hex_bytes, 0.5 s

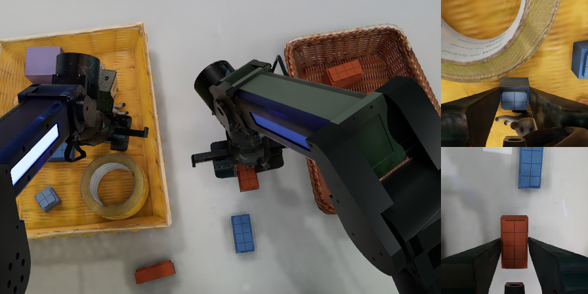R 44 735 155, 4 98 -18, -99 1 -17, 31. L -203 778 229, 2 99 15, -99 0 13, 31. Camera 802, 0 97 26, 100 0 0

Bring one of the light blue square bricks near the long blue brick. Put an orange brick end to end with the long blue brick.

8078789987F8818830FFF800800800800800800FFF
